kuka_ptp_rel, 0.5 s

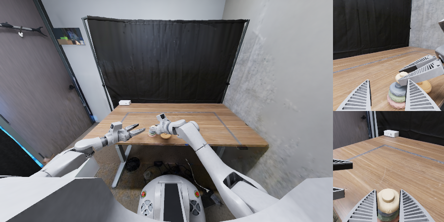R joints -69 -2 -30 -103 4 -55 12, 381 138 90, 66 55 -51, 64 -77 0, 47. L joints 95 53 6 -93 -45 -4 -33, 343 232 117, 75 -63 -20, -64 -77 0, 74. Base. Camera -235 26 588, 87 1 -49, 0 -100 -1

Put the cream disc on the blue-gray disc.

R: PTP_REL {A1 0.67, A2 1.23, A3 -0.61, A4 3.37, A5 -0.26, A6 2.47, A7 -0.65}
R: GRIP(34.9)
L: GRIP(75.5)
